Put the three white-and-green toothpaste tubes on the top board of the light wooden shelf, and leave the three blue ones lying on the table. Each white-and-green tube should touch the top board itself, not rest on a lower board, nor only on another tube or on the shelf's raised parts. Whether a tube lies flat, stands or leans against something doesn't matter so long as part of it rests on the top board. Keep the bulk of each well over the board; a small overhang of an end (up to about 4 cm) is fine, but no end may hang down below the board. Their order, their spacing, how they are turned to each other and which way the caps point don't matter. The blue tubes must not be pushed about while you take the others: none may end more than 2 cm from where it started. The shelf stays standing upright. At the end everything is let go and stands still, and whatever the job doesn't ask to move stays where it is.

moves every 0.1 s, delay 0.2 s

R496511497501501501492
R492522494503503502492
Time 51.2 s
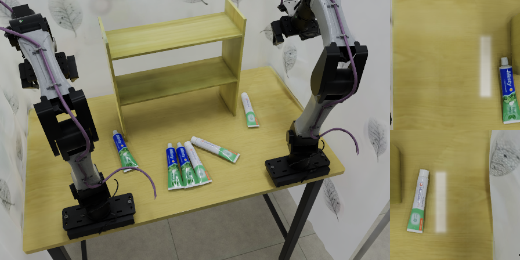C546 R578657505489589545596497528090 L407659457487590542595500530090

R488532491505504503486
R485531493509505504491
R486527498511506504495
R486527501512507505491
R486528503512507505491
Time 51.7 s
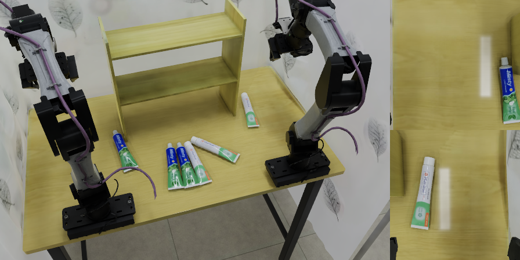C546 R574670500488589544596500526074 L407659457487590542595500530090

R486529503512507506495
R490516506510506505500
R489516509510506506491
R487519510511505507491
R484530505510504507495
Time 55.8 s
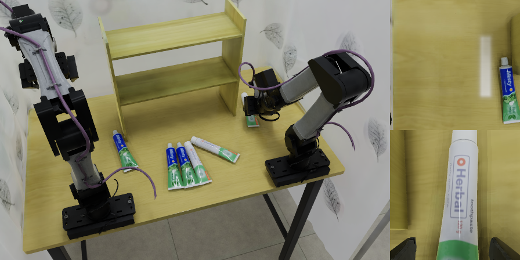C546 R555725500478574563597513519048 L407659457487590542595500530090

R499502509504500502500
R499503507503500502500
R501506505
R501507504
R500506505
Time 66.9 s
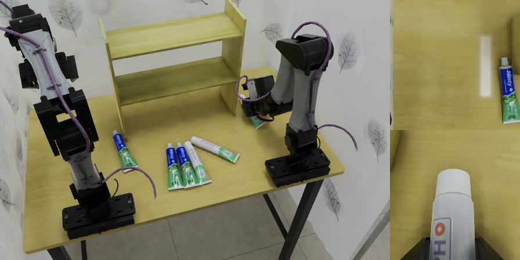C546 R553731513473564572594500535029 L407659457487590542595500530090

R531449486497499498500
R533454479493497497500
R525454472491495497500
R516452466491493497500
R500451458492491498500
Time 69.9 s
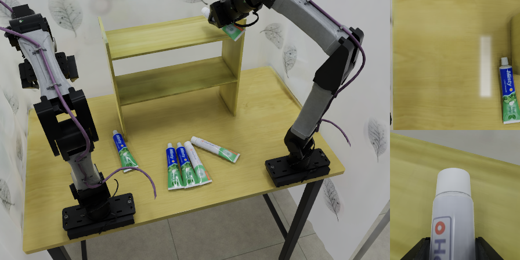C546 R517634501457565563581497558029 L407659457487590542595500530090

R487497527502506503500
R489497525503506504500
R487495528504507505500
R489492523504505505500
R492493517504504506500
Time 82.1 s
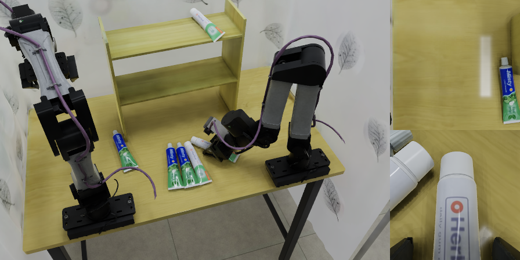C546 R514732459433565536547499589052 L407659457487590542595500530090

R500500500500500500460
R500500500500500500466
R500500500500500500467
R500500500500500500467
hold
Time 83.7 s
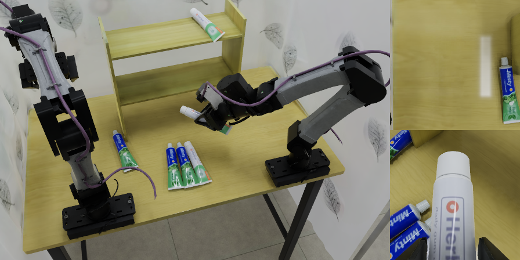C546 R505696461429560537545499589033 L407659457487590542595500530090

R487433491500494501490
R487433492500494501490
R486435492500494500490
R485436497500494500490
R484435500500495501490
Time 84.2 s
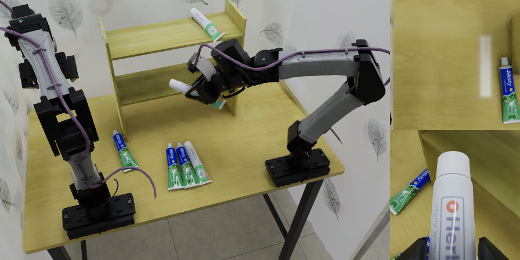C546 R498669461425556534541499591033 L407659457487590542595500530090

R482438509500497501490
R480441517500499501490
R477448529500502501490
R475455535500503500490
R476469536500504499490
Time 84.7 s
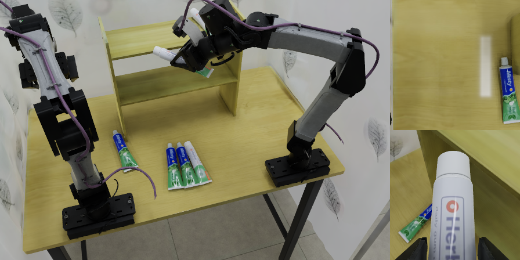C546 R488643465422553533539499592033 L407659457487590542595500530090

R478479533499503498490
R481486531499503498490
R489489519
R488491520499501499490
R486493522499502499490
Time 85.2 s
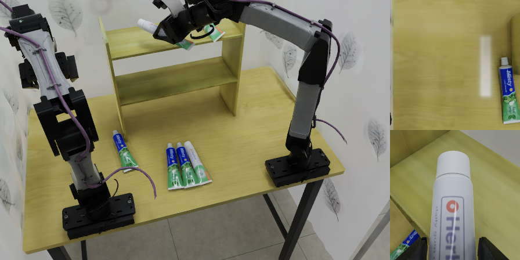C546 R476634482426555540546498589033 L407659457487590542595500530090

R480493531499503500490
R480503532498504499490
R483509528498503498490
R487508521
R493500512499501500490
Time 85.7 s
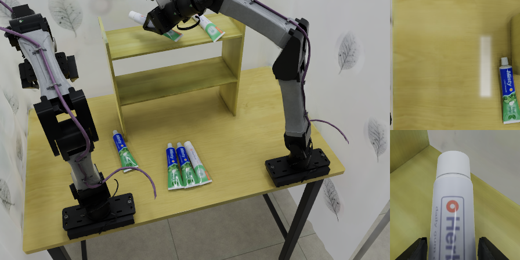C546 R469636494430558543551498586033 L407659457487590542595500530090

R496499506
R497499503
R497502503
R497502503501500503490
R498493503502500505490
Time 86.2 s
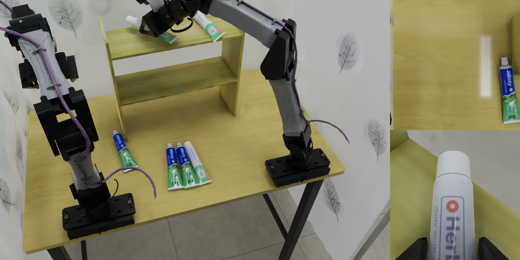C546 R466642499434562543552497585033 L407659457487590542595500530090

R500493501501500505490
R502496499500499504490
R503500499
R503503499
R503503499
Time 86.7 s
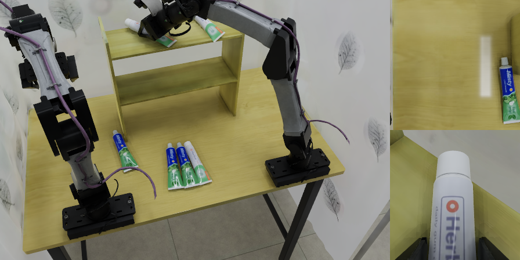C546 R464644500432559544553498585033 L407659457487590542595500530090

R503503499
R504504499
R504504498
R504503498
R505504498
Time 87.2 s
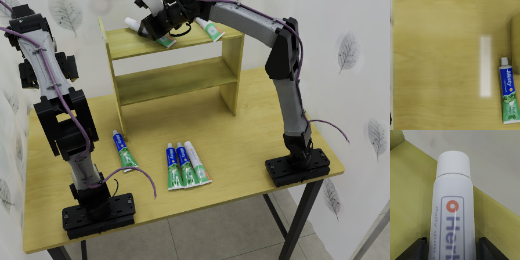C546 R464644500431557544553498585033 L407659457487590542595500530090

R505504498
R504504498
R504504498
R504504498
R504503498
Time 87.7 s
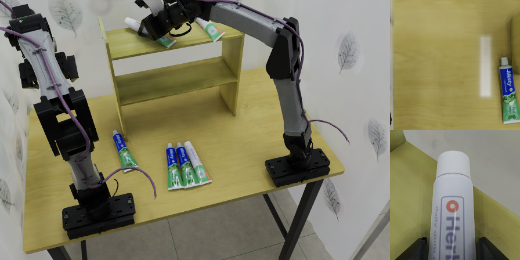C546 R464644500430557543552499585033 L407659457487590542595500530090

R504504498
R503503499
R502503499
R501503499
R501503499
R501503499
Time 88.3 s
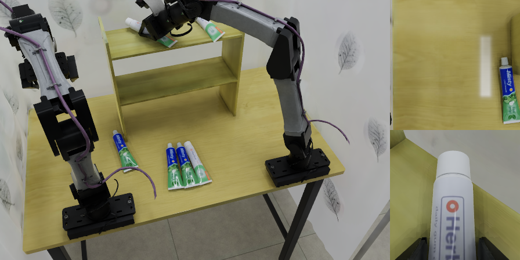C546 R465644500431558543552499585033 L407659457487590542595500530090

R501503500
R500502500
R500502500
R500502500
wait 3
R499501500500500499524
R499501500500500499524
R499501500500500500522
R495497502
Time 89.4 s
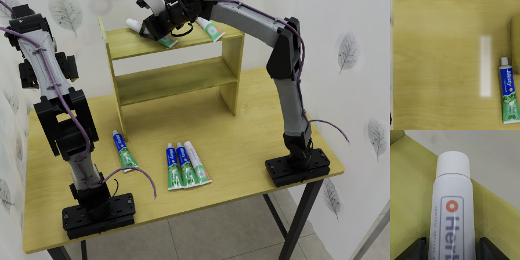C546 R466645500432560543552499585045 L407659457487590542595500530090

R494497502
R495497502
R501487498
R508478494
R520465484502502502500
R532453475502503502500
R537453468502506503500
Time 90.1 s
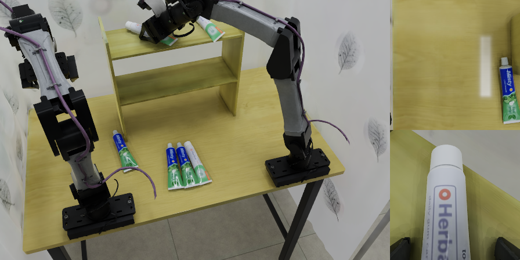C546 R467645499434562542553499585056 L407659457487590542595500530090

R541454462503509505500
R542462462503511505500
R531475477502510504500
R526489481501512503494
R524500480500514502494
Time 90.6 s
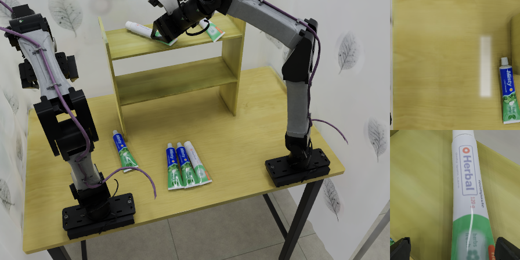C546 R478636485437564544556497583056 L407659457487590542595500530090

R529505473500515501500
R523492479501512504500
R523492484502513506500
R522498484501514506500
R523509479501515504500
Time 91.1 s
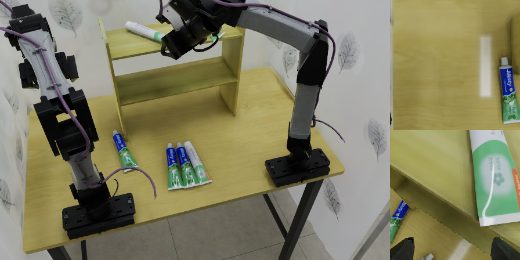C546 R485643474446569548563495577051 L407659457487590542595500530090

R516501484501511506500
R515503488501512507500
R516506489501513507500
R517512484501514507500
R511504487501510508500
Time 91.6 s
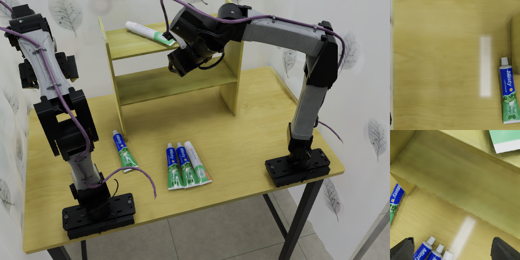C546 R491652466454572553571493571051 L407659457487590542595500530090

R511505490501511508500
R511508491501512509500
R513515487501513508500
R508507489501510509500
R507506491501511510500
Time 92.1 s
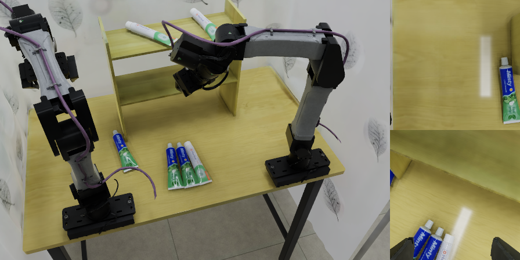C546 R496664458462574555576492564051 L407659457487590542595500530090

R507509491501511510500
R509518486500511508500
R506509490501509509500
R504510492501510509500
R504515492501511509500
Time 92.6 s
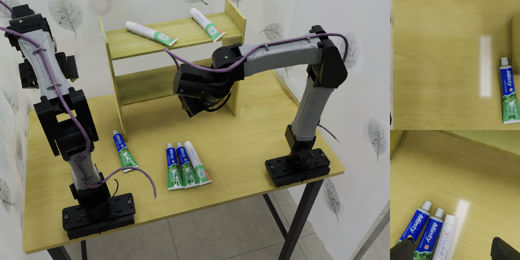C546 R501675451468576557581491558051 L407659457487590542595500530090

R506524488501511508500
R503517492501509507500
R501519492501509507500
R500521492501509508500
R503530489502509506500
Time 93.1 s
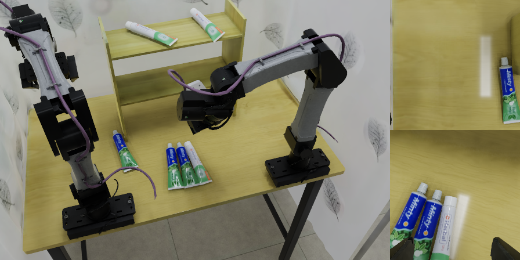C546 R504686445472576558586493551051 L407659457487590542595500530090

R501520493502507506500
R500520494502508507500
R499520495501508508500
R501524494502507506500
R500523495502506505500
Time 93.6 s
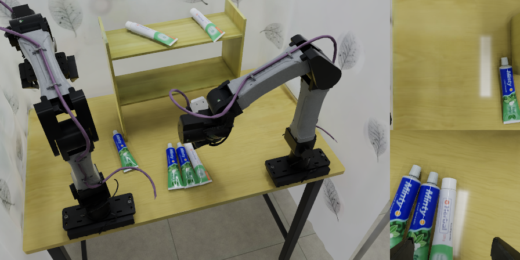C546 R507698441476577559590494544051 L407659457487590542595500530090

R498518496502506506500
R497513497501505507500
R497511498502504506500
R497505500502503506500
R496504500502502505500
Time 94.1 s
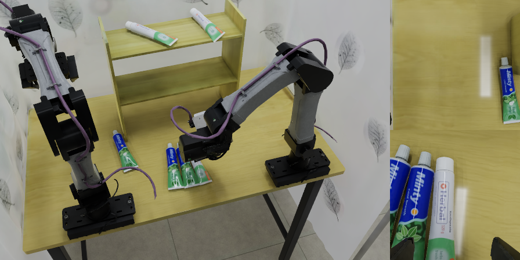C546 R508709439480577560592494538051 L407659457487590542595500530090

R496503502502502505500
R497504502502501504500
R497505502502501503500
R497505502502501503500
R497504502502501503500
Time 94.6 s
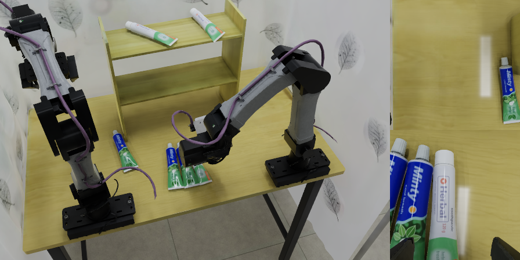C546 R508712438479577560593496537051 L407659457487590542595500530090

R498501502502501503500
R497498502502501503500
R497497502502501503500
R498497502503501503500
R498496502502501503500
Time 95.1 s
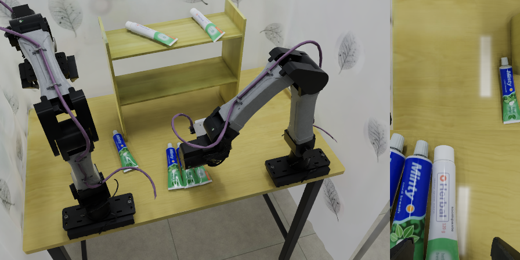C546 R508714438480577560593496536051 L407659457487590542595500530090

R498496502503500503500
R499497502503500502500
R499497502
R499497501
R499498501
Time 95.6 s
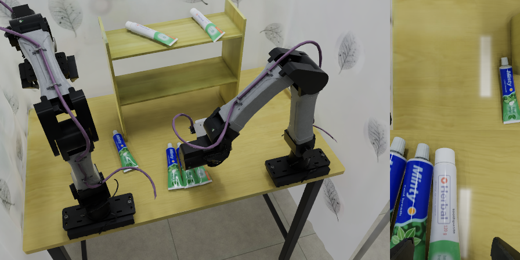C546 R508714438479576561593498536051 L407659457487590542595500530090

hold
hold
hold
R498506505501500501500
R497512510503500501500
R496518514504501501500
